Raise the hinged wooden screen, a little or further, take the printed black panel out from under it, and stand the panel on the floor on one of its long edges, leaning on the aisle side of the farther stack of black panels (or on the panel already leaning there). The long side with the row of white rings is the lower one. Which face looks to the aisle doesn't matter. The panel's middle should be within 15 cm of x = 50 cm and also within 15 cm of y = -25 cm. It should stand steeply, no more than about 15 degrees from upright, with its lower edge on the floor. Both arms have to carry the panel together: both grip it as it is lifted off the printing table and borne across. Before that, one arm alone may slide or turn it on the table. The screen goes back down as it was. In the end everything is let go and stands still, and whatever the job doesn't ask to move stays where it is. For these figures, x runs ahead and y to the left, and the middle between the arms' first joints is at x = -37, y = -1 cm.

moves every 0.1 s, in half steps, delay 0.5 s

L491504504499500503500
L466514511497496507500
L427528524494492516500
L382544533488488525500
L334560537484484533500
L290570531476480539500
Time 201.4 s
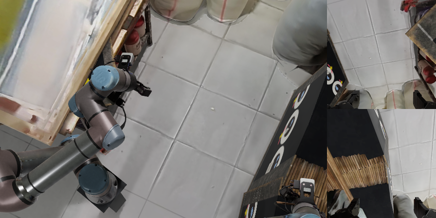C569 R619822292528587540421498561087 L478824400529589536421501562087

L257578514467476540500
L304560504472480529500
L291562482466480528500
L285560459461480524500
L270564435454478522500
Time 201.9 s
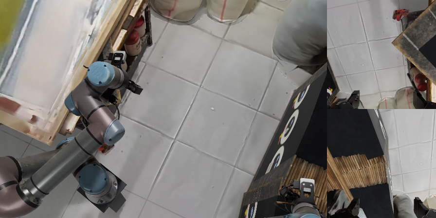C569 R619822292528587540421498561087 L465829404519592533419496558087

L269562412451476517500
L286556395451476510500
L315546390455478505500
L354536397461482500500
L396524419472486498500
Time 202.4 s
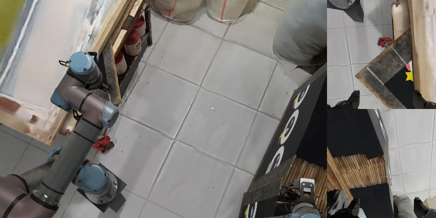C569 R619822292528587540421498561087 L432839404499598518414490550087

L435514445482492498500
L464508469489496498500
L481504484494498499500
L491502494
L496500498
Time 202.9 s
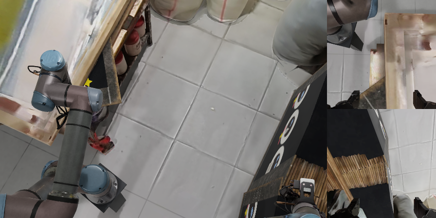C569 R619822292528587540421498561087 L401847390493600494409496542087

hold
hold
hold
hold
R501500504
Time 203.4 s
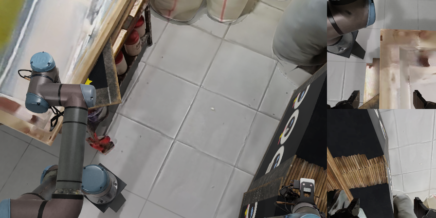C569 R619822292528587540421498561087 L395849384494599487408499539087

R504500517
R510500539504500502500
R513502569505500504500
R516502601508500504500
R513506635510498508500
R504512672513498508500
R486520709515498511500
R463530742518498512500
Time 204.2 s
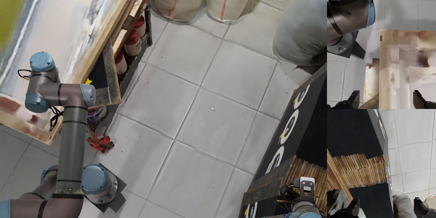C569 R619822294528587540421498561087 L395849384494599487408500539087

R463526696514498510500
R434534718516498513500
R400544739517498515500
R413536694514498513500
R373548721516498516500
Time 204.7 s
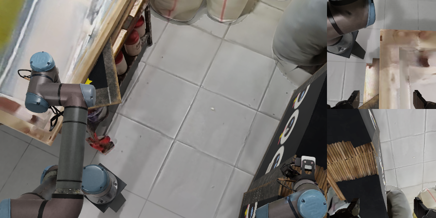C569 R620824315524586545421491560087 L395849384494599487408499539087

R330560739518498519500
R354550693514498517500
R306564709516496520500
R350548649511498516500
R301562666514496520500
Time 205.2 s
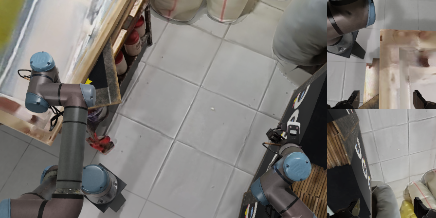C569 R610830348518584552421481558087 L395849384494599487408499539087

R344548622510498515500
R290564640512496521500
R239578643513496525500
R280564615510496522500
R241576611510494525500
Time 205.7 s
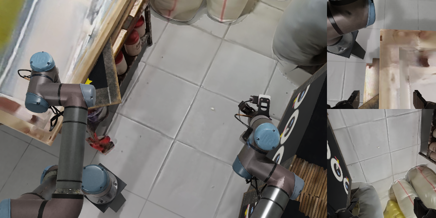C569 R587838378510581558423469555087 L395849384494599487408499539087

R308556574508496519500
R276566570508496522500
R254572558507496524500
R299558544505496518500
R288560534505496521500
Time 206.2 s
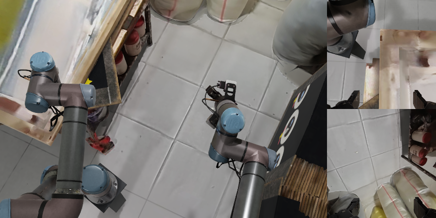C569 R555848399500577563426458552087 L395849384494599487408499539087

R300558524504496519500
R314554516503496518500
R350544509503496515500
R399528504501498509500
R439516503502498506500
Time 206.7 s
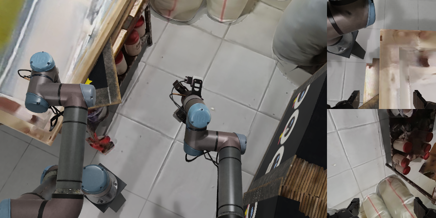C569 R522858409490575566430448549087 L395849384494599487408499539087

R468508503
R484504501
R491500501
R496500501
hold
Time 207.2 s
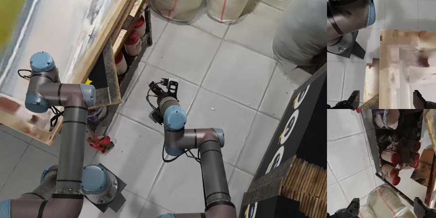C569 R498865411483573567434441547087 L395849384494599487408499539087

hold
hold
hold
hold
R497500499501500502500 L498502497
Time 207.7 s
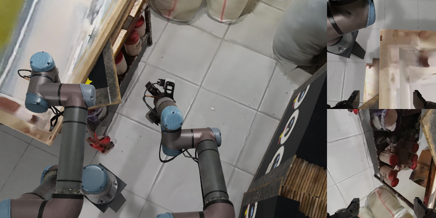C569 R495866411482572567434441546087 L395849384494599487408499539087

R494500499502500503500 L497506495502500499500
R485502496507500510495 L492514488505500497500
R475506493509498516495 L488520482508500497500
R469510490511498519495 L484526477511500495500
R469510490511498519490 L484526477511500495500
R468510488512498521495 L481530476511500495494
R468510488513498523495 L481530476511500495494
R466508487513498523500 L480532475511502495494
R468508488513498523500 L483530475509502496490
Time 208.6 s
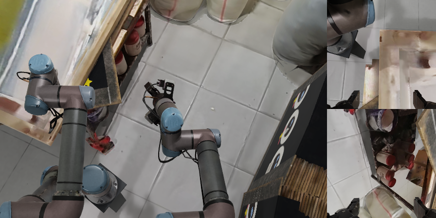C569 R493866411479570569436437544085 L394850383495599489408500539087

R468508488513498523500 L483532475509502496494
R466508489513498523500 L484534477508500497495
R465510488513498523500 L484538477508500497495
R468510488512498521500 L485536479507500495500
R465510488513498523491 L488538479505500497491
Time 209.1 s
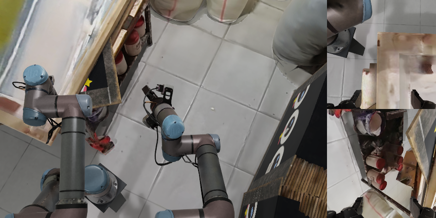C569 R487867410470562573443427539077 L391855379497600494408500540081

R462510487513498523491 L488538479503500498491
R461510486514496524491 L489540481502500499491
R465508488515498521490 L490536482
R466508487515498521500 L493530486
R468508488514498520500 L495524489
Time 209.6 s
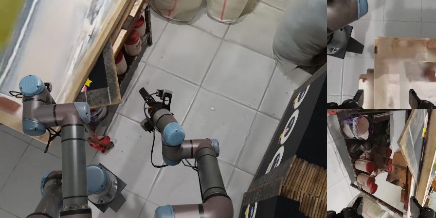C569 R482867408463552577452419533077 L389860376499600498408500540076

R465508488512498521500 L498516494
R465508488512496521500 L498510497
R465508488513496523495 L499506498502500499462
R464508486513496523495 L500502500502500499462
R464508486513496523493 L500500500502500499462
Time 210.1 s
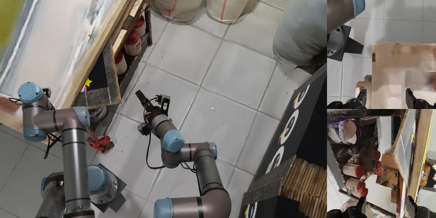C569 R477868407456542580462411525068 L387865373500600499408500540067

R464508486513498523490
R464508486513498523495 L500496500500500500477
R465508488513498523495 L500496500500500500482
R463506489513498523495 L500492500498500501482
R463506489513498523500 L500488500498500501482
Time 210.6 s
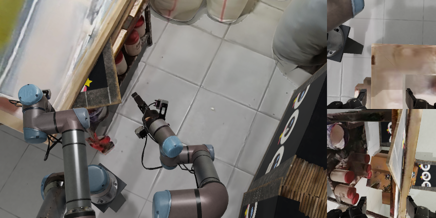C569 R471869405451531582472406518064 L387867372500600500408500540060

R464506491513498523500 L500480500
R464506491514498520500 L500474500
R464506493512498518495 L500468500497500502490
R464506493511498516495 L500464500
R463506496510498515492 L500458500495500503490
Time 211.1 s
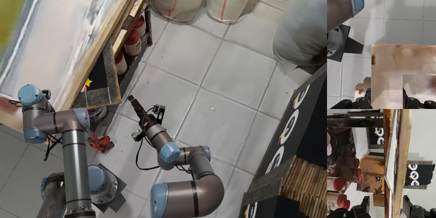C569 R466870403447519583483402511057 L387867372500600500408501540048

R463506496507498514492 L500454500
R463506499506498513493 L500450500495500503490
R464504501505498511494 L501450502
R463504503505500507493 L501448502495500503490
R463504506503500505494 L501448502
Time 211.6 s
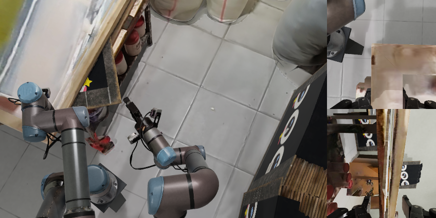C569 R460871402445508583493400504053 L387864372500600498408500540048

R464504508502500503493 L501448502495500503490
R465504509501500502493 L501448502
R465502509500500500493 L501448502494500502490
R464504511500500500493 L502448503
R464504511500500500493 L502448503494500502490
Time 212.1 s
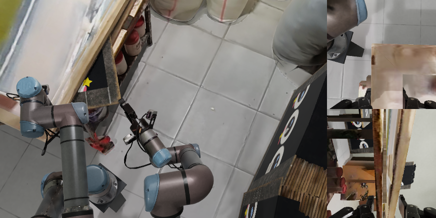C569 R455872402444501583499400501044 L387857372498600496408500540048

R500500500500500500494 L500500500500500500490
R500500500 L500500500
R506500498 L499518498
R506500498 L499528498
R504498499 L499524498
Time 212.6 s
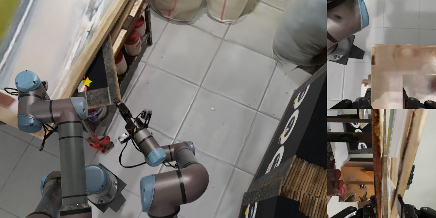C569 R449872403443500582500400500035 L387851373497600493408500540048

R503498501 L499518498
R503496501 L499510498
R503496501 L500506500
R503496501
hold
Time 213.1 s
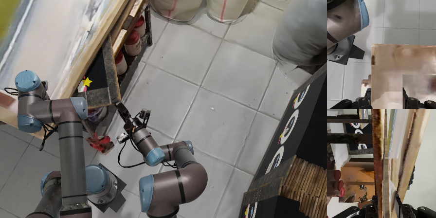C569 R448872403443500582500400500030 L387851373497600493408500540048

hold
hold
hold
hold
L500494500
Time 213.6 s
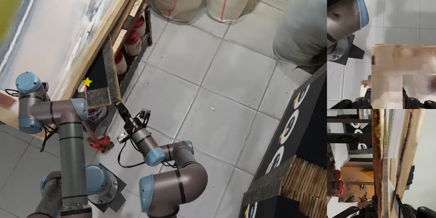C569 R448872403443500582500400500030 L387853372497600494408500540048

R498502501 L500490500
R494504502 L500480500498500501490
R492504503 L501470502
R492504503 L501462502
R492506503 L502456503498500501490
R485504503 L502454503497500502490
R477504506 L502450503
R471504508 L502450503497500502490
R467506508 L502448503496500501490
R468506507500500500495 L502448503
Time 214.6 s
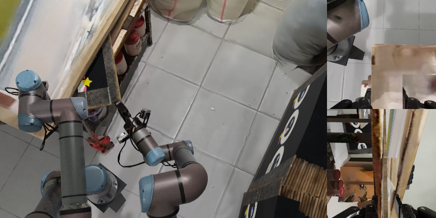C569 R448872404444500583500400500030 L387851373497600492408500540048

R471506508500500500495 L503448505496500501490
R479502505500500500495 L503448505497500502490
R485498503 L503448505497500502490
R491498501 L503458505
R493498500500500500474 L503460505497500502490
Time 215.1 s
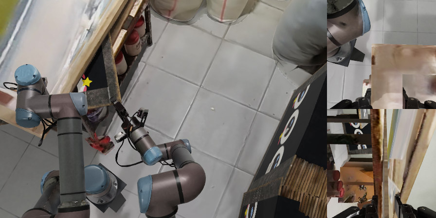C569 R445872405444500583500400500030 L387844373496599490408500540048

R496498501500500500474 L503462505
R497498499500500500474 L502466503
R497496499 L503466505
R497496499500500500490 L503468505498500501490
R497494499500500500493 L502468503
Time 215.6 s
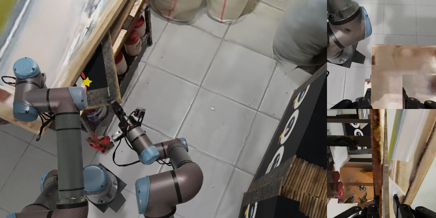C569 R443872405444500583500400500025 L388837373494599488408500540048

R497494499500500500493 L502472503
R499494498500500500493 L502474503
R499496498 L502474503498500501490
R499496498 L502476503
L502476503
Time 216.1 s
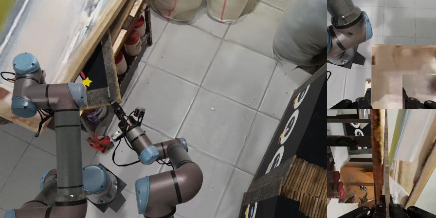C569 R443872406444500583500400500006 L388833374493599486408500540048

L502478503
R500498500 L502480503
L502482503
L502484503
L502484503500500500490
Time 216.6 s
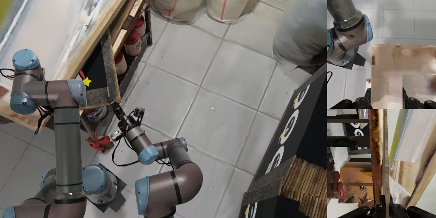C569 R442872405444500583500400500006 L388830374493599484408500540048

L502486503
L502486503
R501500502 L502486503
R501498502 L502486503
L502486503
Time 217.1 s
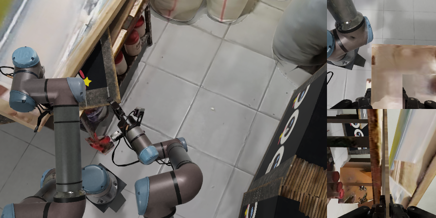C569 R442871405444500583500400500006 L388828375492598484408500540048

L502486503
L501488502
L501488502500500500490
L501488502
L502488503
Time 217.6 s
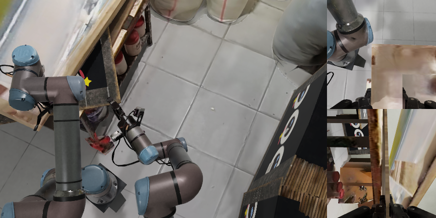C569 R442871405444500583500400500006 L388826375492598483408500540048

L502488503
L501490502
L501490502
L501492502
L501494502
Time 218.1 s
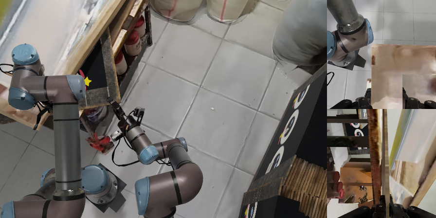C569 R442871406444501583500400501006 L388825375492598483408500540048

L501494502
L501494502
L501494502
L501494502
L501494502
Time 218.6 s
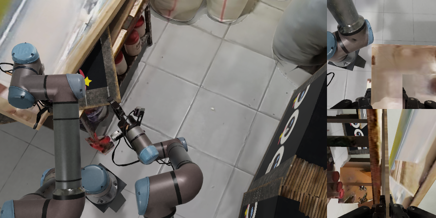C569 R442871406444500583500400500006 L388824375492598482408500540048

L501496502
L501496502
L501496502
L501496502
L501496502
R505496489 L501496502
R510492479499504498493 L501496502
R516488470 L501496502
R518486463498508497493 L501496502
R520484459498508497493 L501496502
R520484459498508497493 L501496502
R523486460499508498493 L501496502
R523486460499508498493 L501496502
R523486460499508498493 L501496502
R525486459499508498493 L501496502
R524486457499510498493 L501496502
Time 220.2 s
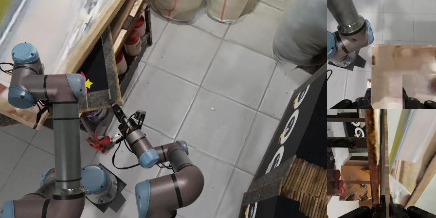C569 R444869401446501584499400501006 L388824375492598482408500540048

R524486457499510498493 L501496502
R521490466499508498494 L501496502
R521492466499508498493 L501496502
R523494467499508498494 L501496502
R524494464499508498494 L501496502
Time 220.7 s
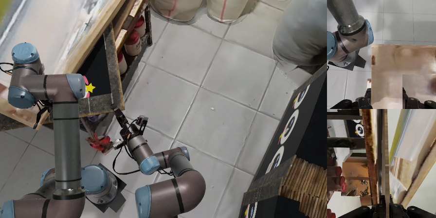C569 R448867395450502586498400502006 L388824375492598482408500540048

R527494462500510500493 L501496502
R529494461500510500494 L501496502
R529494461500510500494 L501496502
R530494460500510500494 L501496502
R530494460499510498494 L501496502
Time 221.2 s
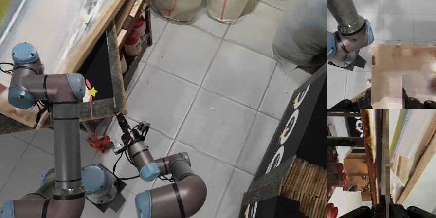C569 R451865390453503588497400502006 L388824375492598482408500540048

R523496467499508498493 L501496502
R526496467499510498494 L501496502
R527496469500510500493 L501496502
R531496467500512500494 L501496502
R532496466500512500494 L501496502
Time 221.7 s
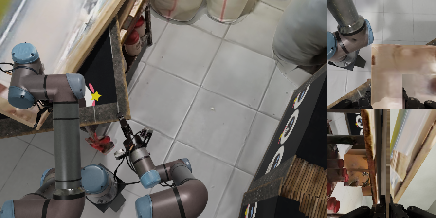C569 R455864384458503591497400502006 L388824375492598482408500540048

R534494465498512501494 L501496502
R535494463497512499493 L501496502
R528496471497510499493 L501496502
R530496472499510498493 L501496502
R532496473500510500493 L501496502
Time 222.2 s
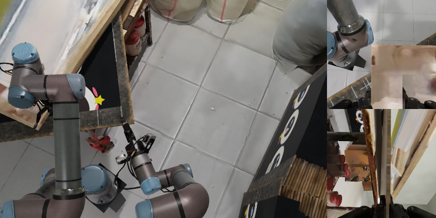C569 R459863379463504593497400503006 L388824375492598482408500540048

R535496473500512500493 L501496502
R540494473500512500493 L501496502
R541494472499512498493 L501496502
R541494472499512498493 L501496502
R534494479499510498493 L501496502
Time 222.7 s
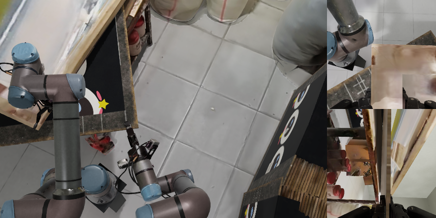C569 R464862374468505595497400504006 L388824375492598482408500540048

R535494481499512498493 L501496502
R539494483500512500493 L501496502
R544494482500512500493 L501496502
R546494483500514500493 L501496502
R539496486500510500493 L501496502
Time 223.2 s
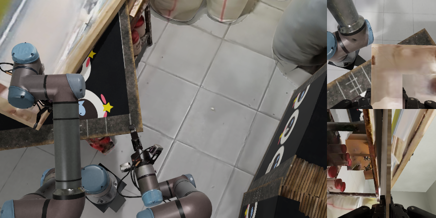C569 R469861370473505596497400504006 L388824375492598482408500540048

R540496487499512498493 L501496502
R541496489499512498493 L501496502
R545494491499512498493 L501496502
R549494490499512498493 L501496502
R539496493497510499493 L501496502
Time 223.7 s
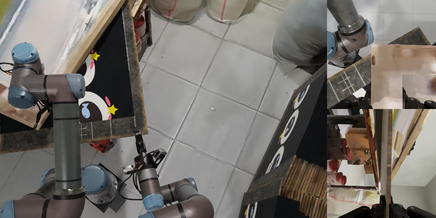C569 R475860368479505598497400504006 L388824375492598482408500540048

R541496496497510499493 L501496502
R542496498497510499493 L501496502
R548496499499512498494 L501496502
R550496499499512498494 L501496502
R552496498499512498494 L501496502
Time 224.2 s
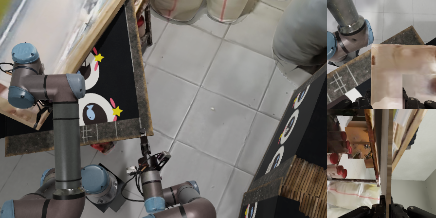C569 R481859366485505599497400505006 L388824375492598482408500540048

R553496500499512498494 L501496502
R543496499500510500494 L501496502
R543496502500510500494 L501496502
R543496502500510500494 L501496502
R547496504499510498494 L501496502
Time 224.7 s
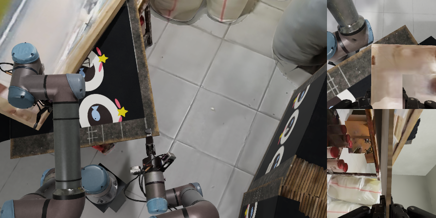C569 R487858365490506599497400505006 L388824375492598482408500540048

R549496505499510498494 L501496502
R551496506499510498494 L501496502
R552496508499510498494 L501496502
R552496508499510498494 L501496502
R552496508497510499494 L501496502
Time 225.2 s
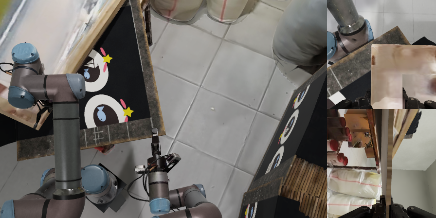C569 R493857365495506600497400506006 L388824375492598482408500540048

R542496505497508499494 L501496502
R542498505497508499494 L501496502
R543498507499508498494 L501496502
R545498508499508498494 L501496502
R548498510499508498494 L501496502
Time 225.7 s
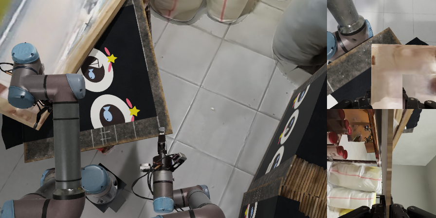C569 R501856366500506600496400506006 L388824375492598482408500540048

R548498510499508498494 L501496502
R551498511500508500494 L501496502
R551498511500508500494 L501496502
R551498511500508500494 L501496502
R542498508499506498494 L501496502
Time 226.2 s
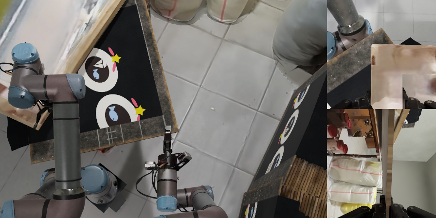C569 R507855367504507600496400507006 L388824375492598482408500540048

R542498508499506498494 L501496502
R542498508499506498494 L501496502
R546498510499506498494 L501496502
R548500510499506498494 L501496502
R550500509500506500494 L501496502
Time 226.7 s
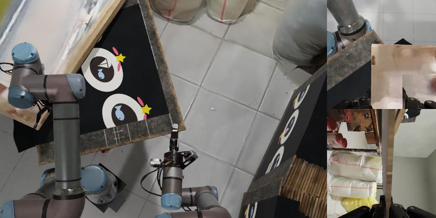C569 R514855369508506599496400507006 L388824375492598482408500540048

R550500509500506500494 L501496502
R550500509500506500494 L501496502
R551498511500508500494 L501496502
R542498508499506498494 L501496502
R542500508 L501496502
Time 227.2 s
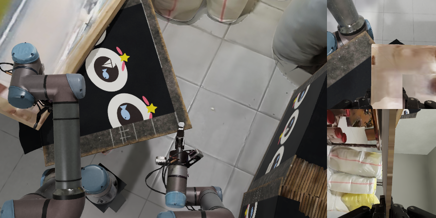C569 R520854370511506599496400507006 L388824375492598482408500540048

R542500508499506498494 L501496502
R546500510 L501496502
R547502509 L501496502
R550502509500506500494 L501496502
R550502509 L501496502
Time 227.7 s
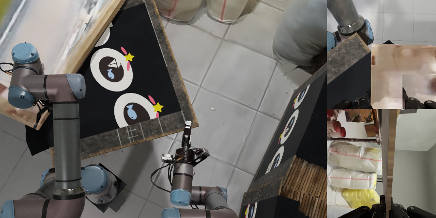C569 R527854372514506599496400507006 L388824375492598482408500540048

R552502508 L501496502
R552502508500506500494 L501496502
R542502508 L501496502
R542502508 L501496502
R543502507 L501496502
